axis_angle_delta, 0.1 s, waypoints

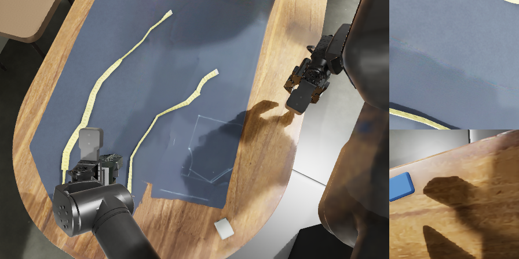R 108 -315 52, -1 -12 -99, 100 -7 0, 41. L 497 99 17, 22 -50 -84, -91 -41 1, 0. Camera 169 224 951, 17 -31 -94, -88 -47 0

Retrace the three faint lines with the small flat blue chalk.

right position: -0.4 -0.4 0.2; rotation: -0.62 -0.76 0.19 0.3; gripper: 4.1
left position: 0.0 0.0 0.0; rotation: 0.16 -0.45 -0.88 0.4
